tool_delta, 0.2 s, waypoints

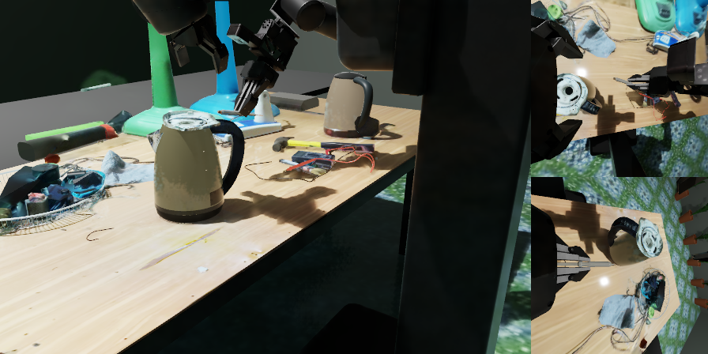R -57 248 1198, -43 80 -41, -63 6 78, 12. L -131 144 1065, 18 94 28, 77 4 -64, 106. Camera 436, 0 33 94, 100 0 0

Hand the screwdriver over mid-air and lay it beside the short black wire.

R537515490513505479488 L498483478506514486501
